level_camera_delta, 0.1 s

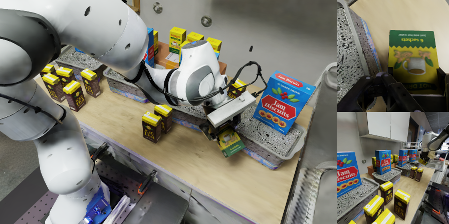R 210 642 481, 39 90 -20, -86 27 -44, 57. Camera 790, 2 73 68, 100 -2 0

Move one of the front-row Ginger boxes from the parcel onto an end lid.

R525464513522514499460
